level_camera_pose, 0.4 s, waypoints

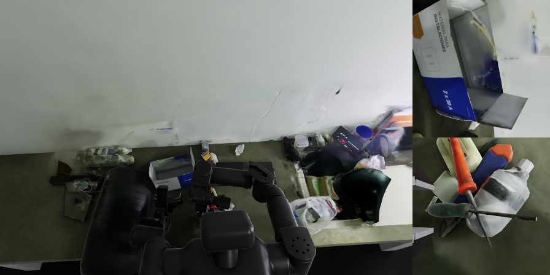R -45 1180 383, 0 100 0, -19 0 -98, 47. L -209 1137 456, 7 57 82, 100 1 -10, 107. Camera 1290, -2 82 57, 100 2 0
R489795346500600500481500402047 L448784364507557582600501490107

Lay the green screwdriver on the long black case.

R488811346500600500481500402046
